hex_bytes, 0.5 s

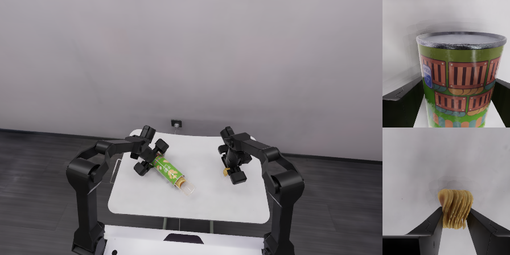R 188 836 406, 1 100 -1, 27 -1 -96, 25. L -156 859 465, 27 94 21, 65 -34 68, 65. Camera 890, 1 78 62, 100 -1 0

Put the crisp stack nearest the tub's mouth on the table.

7FB7FD8C180B7F680BB4D80080080080080080050B
